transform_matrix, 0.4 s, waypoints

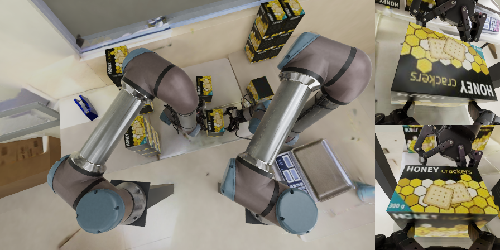R 427 -180 94, 0 65 -76, 100 4 4, 88. L 416 -73 88, -32 -54 -78, -92 -3 40, 88. Camera 83 1 1175, 29 4 -96, -1 -100 -4
right matrix: -0.057 0.998 0.000 0.427 0.762 0.043 0.646 -0.180 0.645 0.037 -0.763 0.094; gripper: 0.088
left matrix: 0.239 -0.918 -0.316 0.416 -0.841 -0.033 -0.541 -0.073 0.486 0.395 -0.779 0.088; gripper: 0.088

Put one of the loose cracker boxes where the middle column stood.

right matrix: -0.057 0.998 -0.004 0.429 0.756 0.046 0.653 -0.168 0.652 0.034 -0.757 0.118
left matrix: 0.231 -0.921 -0.314 0.419 -0.837 -0.023 -0.547 -0.072 0.497 0.389 -0.776 0.116
